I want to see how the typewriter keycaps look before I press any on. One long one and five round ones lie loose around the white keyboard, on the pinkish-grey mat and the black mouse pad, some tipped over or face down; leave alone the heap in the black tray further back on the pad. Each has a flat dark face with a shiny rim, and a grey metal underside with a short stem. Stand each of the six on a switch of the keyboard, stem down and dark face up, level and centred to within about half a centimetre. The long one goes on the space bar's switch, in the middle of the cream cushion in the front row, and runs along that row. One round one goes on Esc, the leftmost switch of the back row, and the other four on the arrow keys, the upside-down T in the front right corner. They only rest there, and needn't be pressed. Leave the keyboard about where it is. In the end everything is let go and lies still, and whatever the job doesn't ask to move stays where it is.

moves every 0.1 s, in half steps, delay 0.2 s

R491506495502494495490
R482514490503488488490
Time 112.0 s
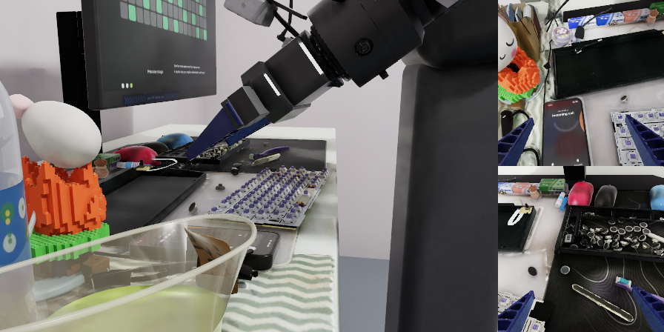C512 R513518474419559502504503600103e630453471 L490516367422556527534501594104e604454330

R469518486505480482475
R461524483505476478480
R457526482505474478470
R459528482506472475479
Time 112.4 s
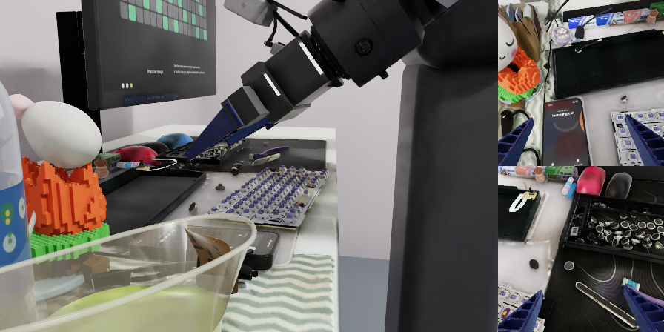C512 R509522472426568495495501600081e623459478 L490516367422556527534501594104e604454330

R459532483506472475470
R457534482507474477479
R468544488506482484485
R479548492503490492494
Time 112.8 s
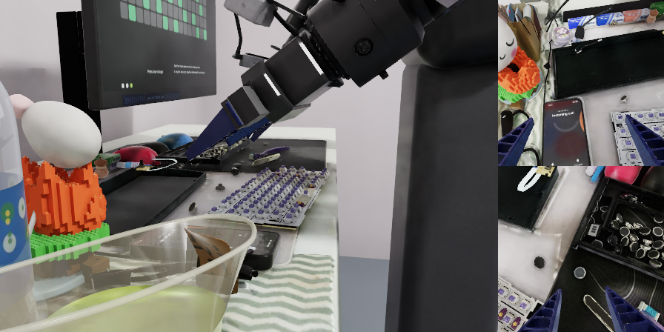C512 R501528468442580485475500597042e604469490 L490516367422556527534501594104e604454330

R494532496500496496500
R498510496
hold
hold
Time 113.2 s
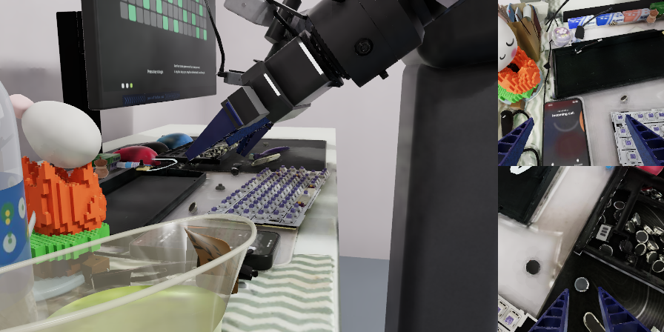C512 R497535466448584483469500595032e595472493 L490516367422556527534501594104e604454330

hold
R498520496
R496540495
R498534496
R499518498
R499506498
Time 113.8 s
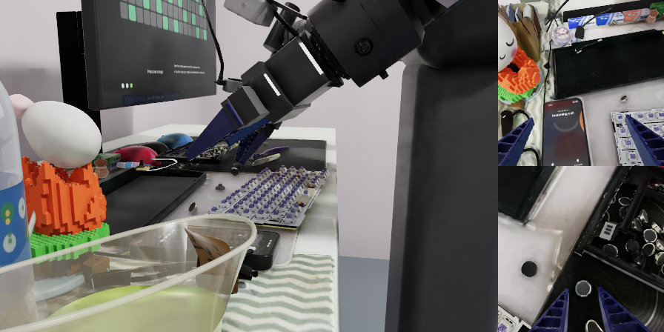C512 R497540466448584483469500595032e594473492 L490516367422556527534501594104e604454330

hold
R500500500502500499478
R500500500502500499478
R499500498499500498488
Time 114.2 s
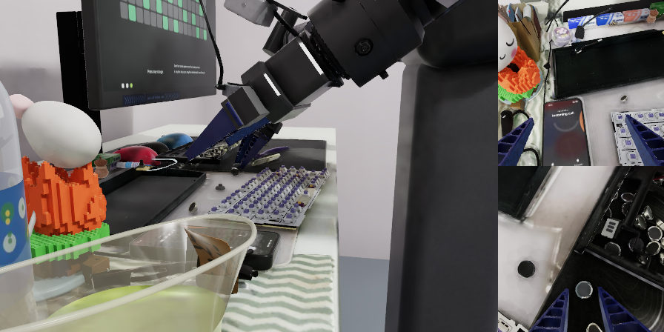C512 R497541466448584483469500595027e594473491 L490516367422556527534501594104e604454330

R500500500499500498495
R501500502500502500495
R502500504500502500495
R500476500500500500505
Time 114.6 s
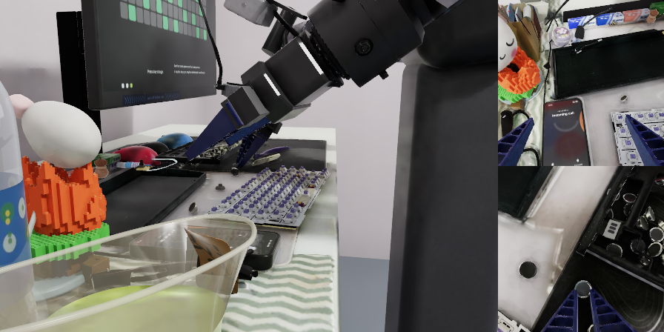C512 R497541466448584483469500595015e593473491 L490516367422556527534501594104e604454330

R500452500
R529446487501484502500
R564454471501468502500
R589476464500460500500
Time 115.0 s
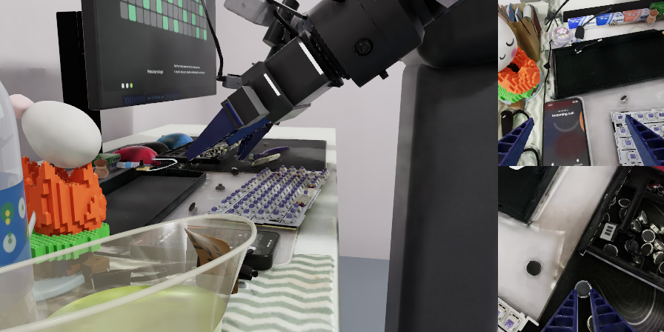C512 R498536465449584482467500594015e595472493 L490516367422556527534501594104e604454330

R595488458500456500500
R600494459499454498500
R599492457499454498500
R600494459500456500500
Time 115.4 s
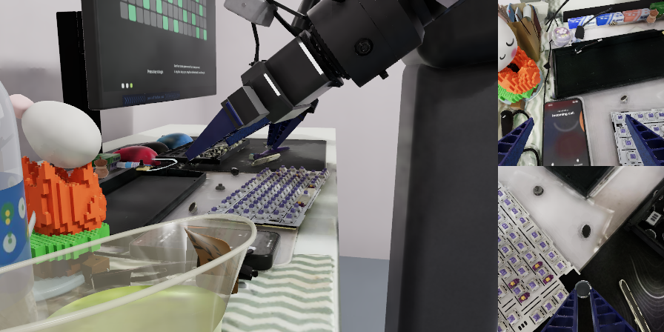C512 R515531458456584468441499580015e605462502 L490516367422556527534501594104e604454330

R601496456499456498500
R572516469499470498500
R538534483499486498500
R518528496
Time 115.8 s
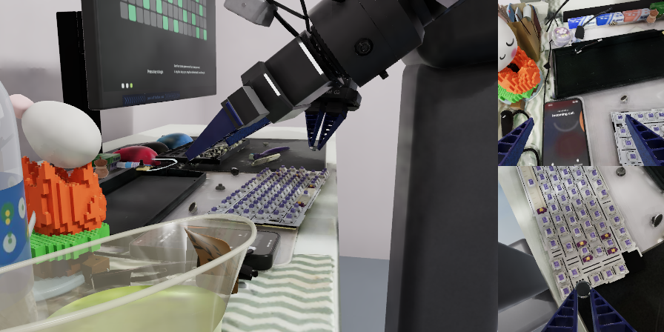C512 R533530450467584457420499560015e610451509 L490516367422556527534501594104e604454330

R505508498
hold
hold
hold
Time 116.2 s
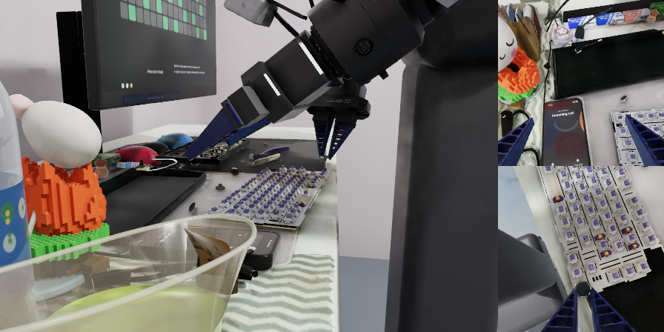C512 R538534448471584455416500555015e611450509 L490516367422556527534501594104e604454330

R502512499
R504524500498498501500
R503522503
R502514504
R501506502
hold
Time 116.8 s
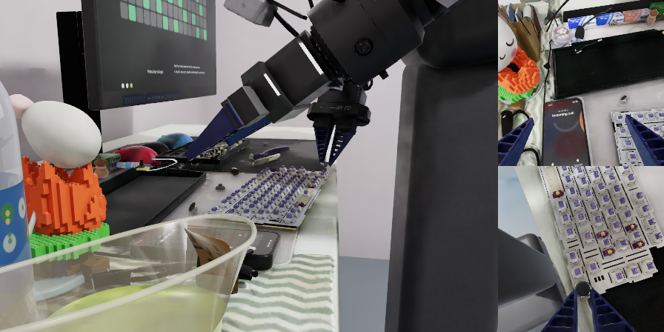C512 R539537448471584454416500554015e611451509 L490516367422556527534501594104e604454330

R502502499500500500514
R502502499500500500512
R502500499500500500507
R500500500
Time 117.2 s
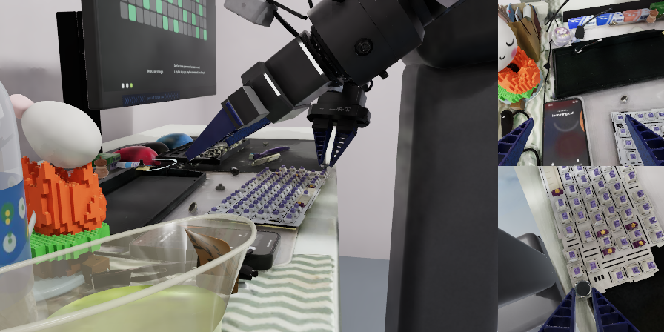C512 R539538448471584454416500554022e611451509 L490516367422556527534501594104e604454330

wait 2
R498474501
R497448499
R458458504505488502500
R421478505507478501500
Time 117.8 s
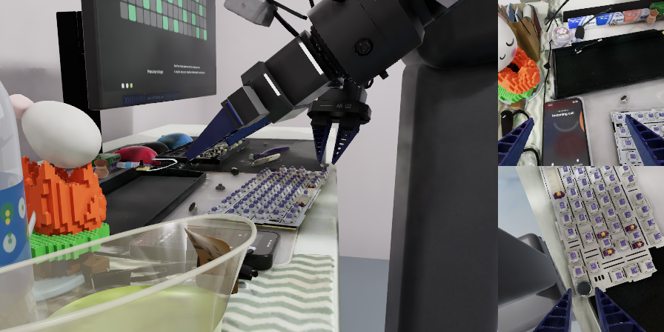C512 R539535448471584454416500554026e609451510 L490516367422556527534501594104e604454330

R396488508511472504500
R396496508511470504500
R394498509510470502500
R395498511512472501500
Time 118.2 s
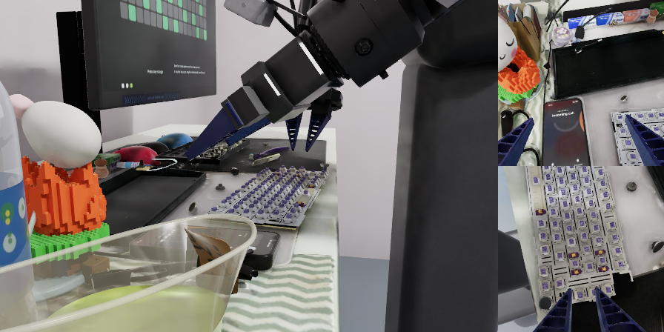C512 R524530449478586454408498539026e592456514 L490516367422556527534501594104e604454330

R394502509512472501505
R396506508512472501505
R432524505507484501500
R465538501504494500500
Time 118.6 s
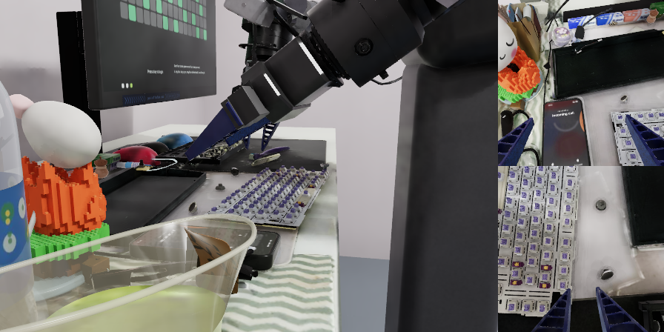C512 R503531450487589457402494518029e568461513 L490516367422556527534501594104e604454330

R493528499
R496508500e490494502
Re494492507
hold
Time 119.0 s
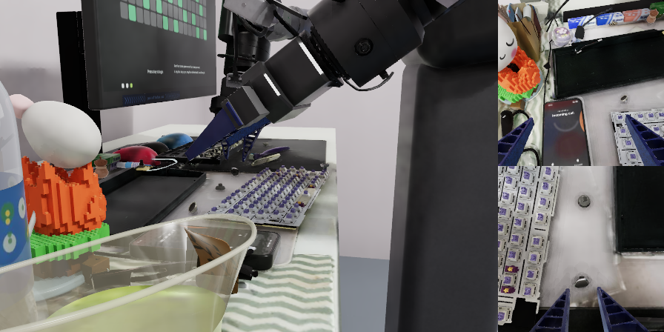C512 R496536450489591459401494512030e559462509 L490516367422556527534501594104e604454330

hold
hold
R500518500498508492500
R499536498496514486500
R502530495498508490500
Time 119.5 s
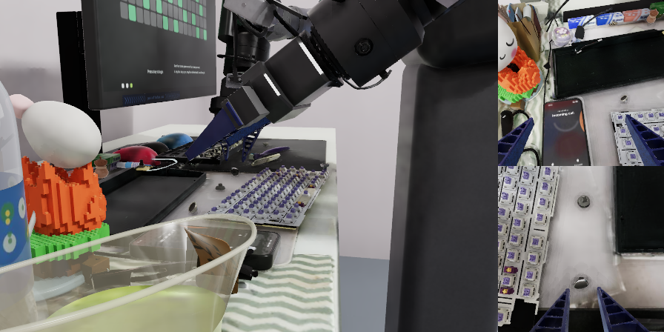C512 R496536450490591459401495513030e558462510 L490516367422556527534501594104e604454330

R501518497
R499506498
Re496492506
R499500498501500502479e494492507
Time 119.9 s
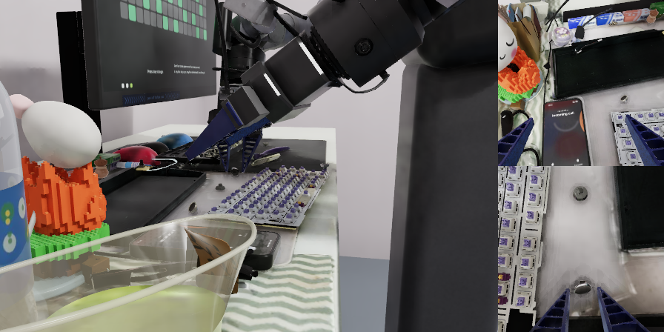C512 R496541450493591458402500518030e557463508 L490516367422556527534501594104e604454330

R500500500500500500479
R501500497500498500489
hold
hold
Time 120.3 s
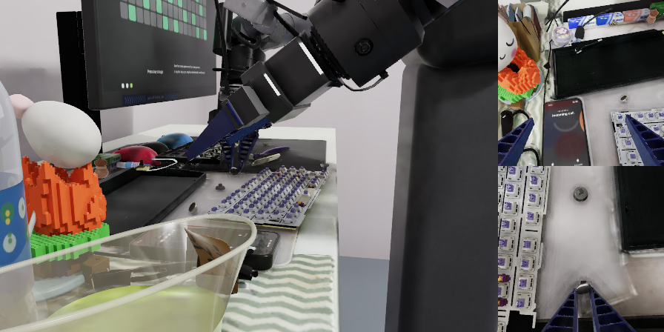C512 R496541450493591458402500518015e556463508 L490516367422556527534501594104e604454330

hold
R500476500500500500505
R502450499
R522438490503512483500
R545440479507524464500
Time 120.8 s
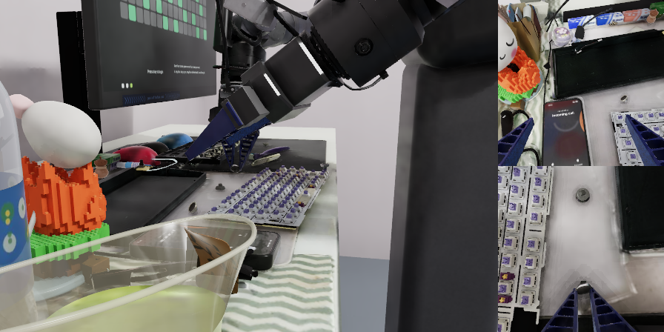C512 R496539450493591459402501518015e555462509 L490516367422556527534501594104e604454330

R552452470511526457500
R554466469512528455500
R561476470514530454500
R561480474517532455500
